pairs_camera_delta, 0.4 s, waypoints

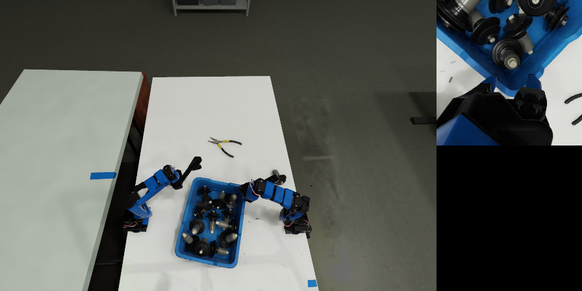R 89 194 851, -29 41 86, -54 -81 21, 39. L -156 150 877, 8 41 91, 27 86 -42, 39. Camera 954, 2 -50 -86

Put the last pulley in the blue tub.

R: position x=+72 y=-50 z=+33 rotation rx=+7.3 ry=-3.1 rz=-24.5 grip=+6 | L: position x=-41 y=-13 z=+25 rotation rx=-2.2 ry=-8.1 rz=-9.2 grip=+7
